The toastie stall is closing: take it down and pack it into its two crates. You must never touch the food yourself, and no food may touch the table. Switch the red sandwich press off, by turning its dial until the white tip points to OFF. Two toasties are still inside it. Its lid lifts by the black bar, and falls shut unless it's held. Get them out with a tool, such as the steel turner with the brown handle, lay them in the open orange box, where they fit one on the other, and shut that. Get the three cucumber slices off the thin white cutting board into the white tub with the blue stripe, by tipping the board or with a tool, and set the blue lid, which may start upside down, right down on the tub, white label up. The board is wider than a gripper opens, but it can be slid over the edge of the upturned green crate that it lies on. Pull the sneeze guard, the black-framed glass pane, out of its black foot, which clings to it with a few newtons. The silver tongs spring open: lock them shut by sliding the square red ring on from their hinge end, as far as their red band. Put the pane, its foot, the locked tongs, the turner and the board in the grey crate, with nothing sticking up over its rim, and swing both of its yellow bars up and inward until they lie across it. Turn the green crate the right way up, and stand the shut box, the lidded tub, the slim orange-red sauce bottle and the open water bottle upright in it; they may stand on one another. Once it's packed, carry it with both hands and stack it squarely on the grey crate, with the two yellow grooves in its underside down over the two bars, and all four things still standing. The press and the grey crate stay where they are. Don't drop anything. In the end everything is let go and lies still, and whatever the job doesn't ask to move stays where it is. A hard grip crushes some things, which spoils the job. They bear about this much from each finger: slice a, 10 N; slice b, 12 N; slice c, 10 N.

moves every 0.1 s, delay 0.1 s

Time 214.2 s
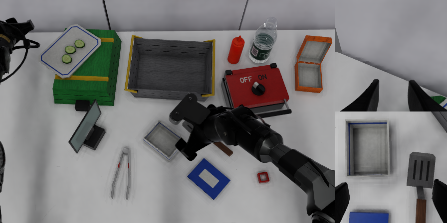C564 R514711334466590527563501577087 L400688402480551584592481533029

R477516485 L487514497505495493500
R488509493 L487515496507494489500
R497504499 L487515496509493486500
R500503501 L487517494511494482500
R501503501 L489517492511495481500
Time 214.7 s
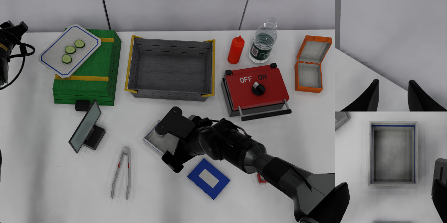C564 R508714330465590526562502579087 L397691401480542588584461538029

R501503500 L494518491511497480500
R501503500 L498518490510498479500
R500502500 L501519489509499479500
L504520488508501479500
L507522487508502478500
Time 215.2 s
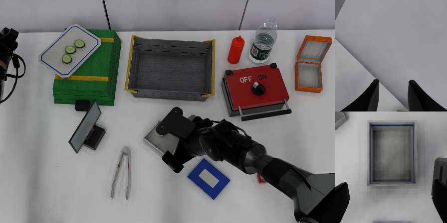C564 R508715331465590527563502578087 L397695398488533594566432532029

L510524486507502478500
L513526485506503478500
L515527484505504478500
L518528483505505478500
L521529482504505477500
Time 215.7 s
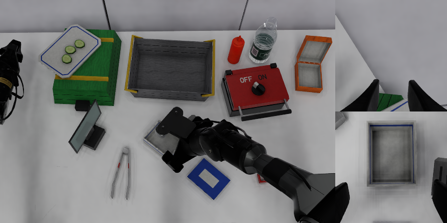C564 R508715331465590527563502578087 L403702393501524597541412522029

L523529480503506477500
L522527479503505479500
L515520484502504485500
L513517485501503487500
L512515486500503488500
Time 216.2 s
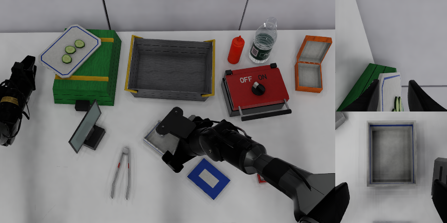C564 R508715331465590527563502578087 L412708387512517598517403515029

L512515486500503488500
L511515488499503490500
L508513494499503493500
L505511499499502496500
L503511502
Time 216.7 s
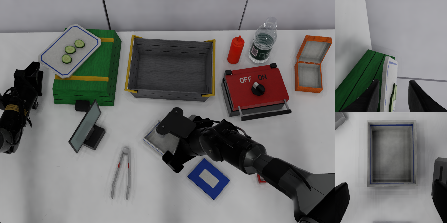C564 R508715331465590527563502578087 L415711384517515597504401514029

L503508505
L505507507500501499500
L504507505
L502508502
L500508500
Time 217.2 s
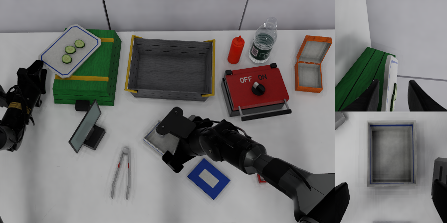C564 R508715331465590527563502578087 L417711386518514597503401513029

L500508500
L500507499
L500505499
L499503499
L499502500
